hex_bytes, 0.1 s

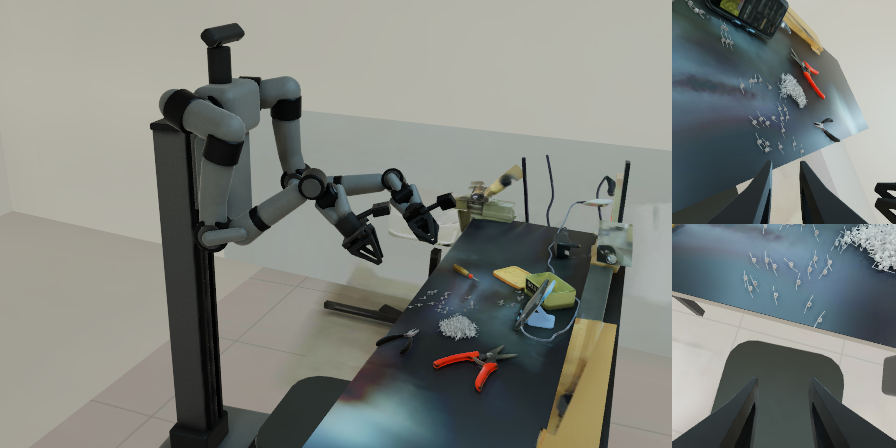R 102 707 1697, 66 75 -9, -13 0 -99, 31. L 252 715 1844, 27 25 -93, -51 -78 -35, 17. Base. Camera 816, 0 34 94, 100 0 0

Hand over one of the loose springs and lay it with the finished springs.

800800800800800800A84800800800800800800CD0839813800
